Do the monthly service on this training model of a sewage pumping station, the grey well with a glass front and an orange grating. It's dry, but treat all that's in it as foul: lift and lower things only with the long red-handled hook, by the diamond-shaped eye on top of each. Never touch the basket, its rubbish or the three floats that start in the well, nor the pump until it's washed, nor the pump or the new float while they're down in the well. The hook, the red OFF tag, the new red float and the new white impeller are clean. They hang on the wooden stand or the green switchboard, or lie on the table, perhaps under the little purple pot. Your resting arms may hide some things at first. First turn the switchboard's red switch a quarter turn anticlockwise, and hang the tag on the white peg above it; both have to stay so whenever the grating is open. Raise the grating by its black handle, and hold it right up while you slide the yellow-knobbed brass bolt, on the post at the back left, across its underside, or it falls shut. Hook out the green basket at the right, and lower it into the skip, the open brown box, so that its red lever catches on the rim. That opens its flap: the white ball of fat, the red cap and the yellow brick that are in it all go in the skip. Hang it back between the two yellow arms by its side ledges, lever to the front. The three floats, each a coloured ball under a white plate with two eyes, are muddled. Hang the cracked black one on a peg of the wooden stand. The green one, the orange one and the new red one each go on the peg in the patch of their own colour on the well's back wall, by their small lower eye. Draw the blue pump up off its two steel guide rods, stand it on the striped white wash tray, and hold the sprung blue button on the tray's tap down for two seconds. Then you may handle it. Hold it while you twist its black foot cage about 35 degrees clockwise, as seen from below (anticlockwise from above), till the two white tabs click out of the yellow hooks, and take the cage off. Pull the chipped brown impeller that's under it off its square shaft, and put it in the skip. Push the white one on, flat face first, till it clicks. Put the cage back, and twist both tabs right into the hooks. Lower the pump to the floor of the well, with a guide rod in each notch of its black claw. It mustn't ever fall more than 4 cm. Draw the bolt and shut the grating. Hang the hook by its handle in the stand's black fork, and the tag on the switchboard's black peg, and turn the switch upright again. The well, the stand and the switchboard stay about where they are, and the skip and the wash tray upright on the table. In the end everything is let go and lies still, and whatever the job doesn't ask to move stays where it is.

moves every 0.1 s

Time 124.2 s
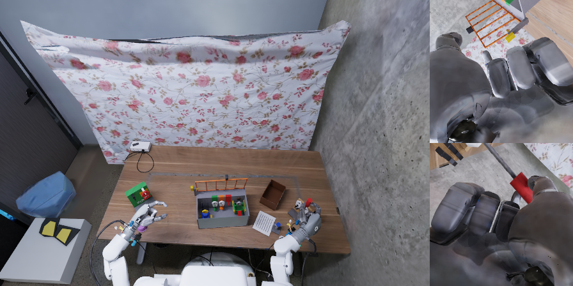C549 R614762377511534594401501511018e557770240 L433754365597525507488519597039e421772247

R506499506
R506499506500501501490
R504500504
R501499502
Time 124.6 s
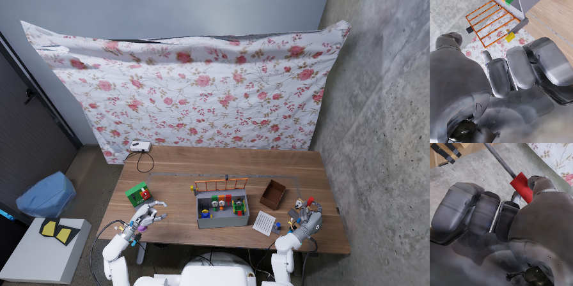C549 R616762379512534593401501512018e558771242 L433754365597525507488519597039e421772247

hold
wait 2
R505500506
R510500510499499500490
R513499511
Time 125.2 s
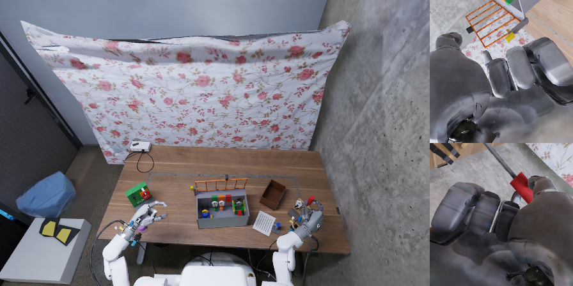C549 R618762381511535593401500511018e559772245 L433754365597525507488519597039e421772247

R514498511
R510494508
R506491505
R503488502
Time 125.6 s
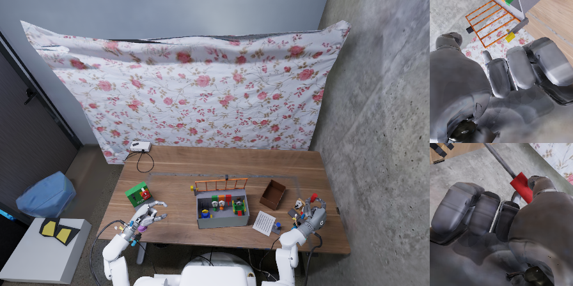C549 R621761383511535593401500512018e561773248 L433754365597525507488519597039e421772247

R501487501
R496490498
R492493495
R489496493
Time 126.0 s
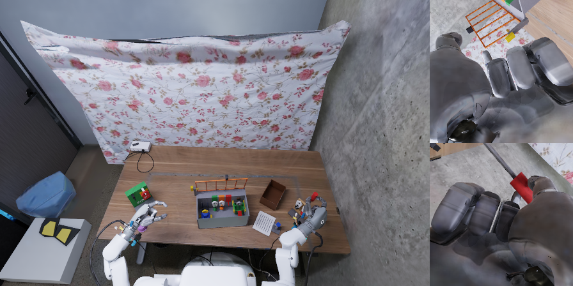C549 R620757382511534593401501511018e561773247 L433754365597525507488519597039e421772247

R489499491
R486499489
R484500487
R476499484501499498490
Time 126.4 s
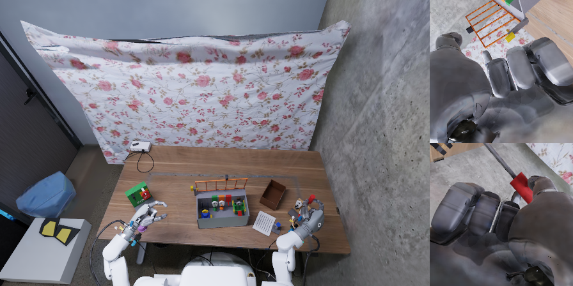C549 R615756379511534593401501511018e559772244 L433754365597525507488519597039e421772247

R470498481502499496490
R476500487501498497490
R474503491503497494490
R468500491506496489490
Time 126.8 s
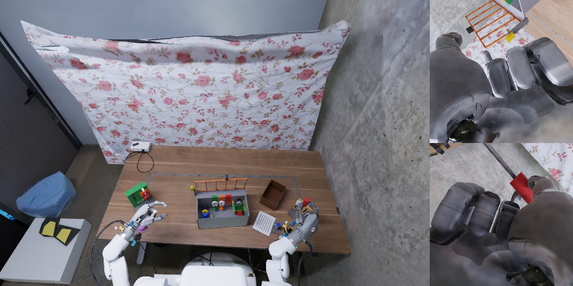C549 R605753373512527595401510510018e557768235 L433754365597525507488519597039e421772247

R467506492504495490490
R466506494503494492490e492493485
R464500496505494492490e487495489
R465500496505494493490
